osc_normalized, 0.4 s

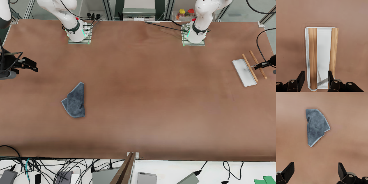R 568 -508 439, -8 0 -100, 13 -99 -1, 88. L 368 908 136, -14 -4 -99, 22 -98 1, 51. Camera 870 38 1043, -32 -1 -95, -1 100 -1

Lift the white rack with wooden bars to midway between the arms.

[0.000, 0.000, 0.000, 0.000, 0.000, 0.000, -0.99, 0.000, 0.001, -0.003, 0.000, 0.000, 0.000, -0.16]
